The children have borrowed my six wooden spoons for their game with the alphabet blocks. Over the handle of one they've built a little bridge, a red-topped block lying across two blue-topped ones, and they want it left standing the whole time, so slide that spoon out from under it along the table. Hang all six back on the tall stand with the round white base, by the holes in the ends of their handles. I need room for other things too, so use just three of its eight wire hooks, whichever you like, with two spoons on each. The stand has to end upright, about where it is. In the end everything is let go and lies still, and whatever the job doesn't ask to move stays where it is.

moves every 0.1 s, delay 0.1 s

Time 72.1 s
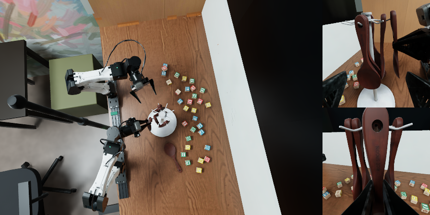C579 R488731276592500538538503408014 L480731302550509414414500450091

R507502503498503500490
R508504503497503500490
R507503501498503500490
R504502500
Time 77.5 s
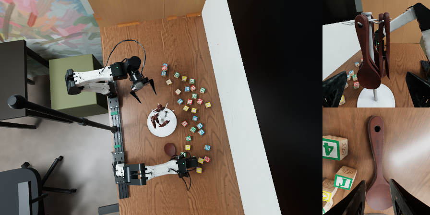C579 R523807219503600496407501462035 L480731302550509414414500450091

R498529498503496503500
R497526499503496503500
R498518500502498502500
R499513500
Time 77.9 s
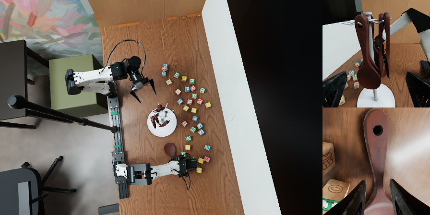C579 R522815218501600498408500461035 L480731302550509414414500450091

R499506499
R499503499
hold
hold
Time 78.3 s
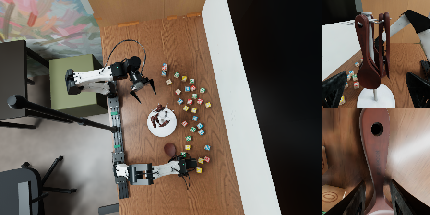C579 R522816218500600499408500462035 L480731302550509414414500450091

hold
hold
R500501499500499500464
R500501500500499500464
R500501500500500500487
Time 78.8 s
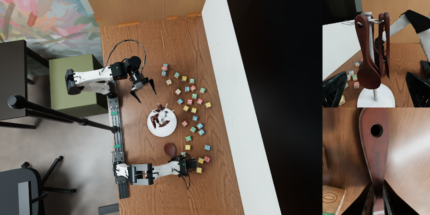C579 R522816218501600499408500461014 L480731302550509414414500450091

R500501500500500500487
R504482501500500498487
R509462501500500496490
R509444504502496495490
R515428507505492491490
R511436515511481491490
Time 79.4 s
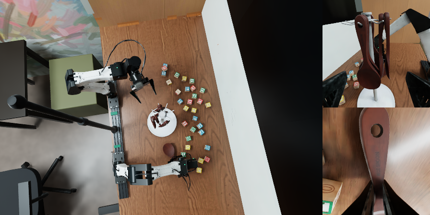C579 R520809218495600499409495458014 L480731302550509414414500450091

R506449522517471491490
R501458529522462490490
R499458533525456488490
R502449535527454482490
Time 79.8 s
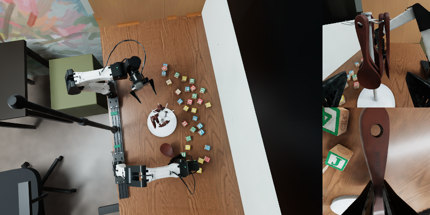C579 R518800223494598516426506433014 L480731302550509414414500450091

R504442537528453478490
R504438537529453474490
R503438536529454471490
R501436535529456468490
